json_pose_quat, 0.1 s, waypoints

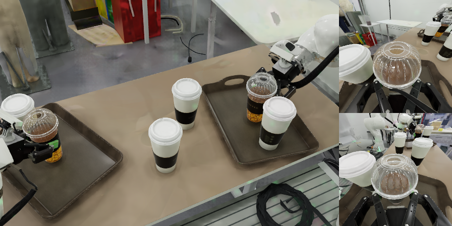R 431 -283 102, -23 88 -42, 97 25 0, 75. L 548 382 101, 51 -75 -42, -82 -57 0, 74. Camera -168 309 826, 65 -29 -71, -41 -91 0
{"right": {"position": [0.431, -0.283, 0.102], "rotation": [0.426, -0.514, -0.668, -0.329], "gripper": 0.075}, "left": {"position": [0.548, 0.382, 0.101], "rotation": [0.251, 0.747, -0.392, 0.475], "gripper": 0.074}}

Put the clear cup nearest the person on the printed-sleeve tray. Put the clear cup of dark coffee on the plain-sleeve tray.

{"right": {"position": [0.429, -0.283, 0.087], "rotation": [0.428, -0.512, -0.668, -0.328], "gripper": 0.083}, "left": {"position": [0.552, 0.383, 0.084], "rotation": [0.249, 0.748, -0.392, 0.474], "gripper": 0.082}}
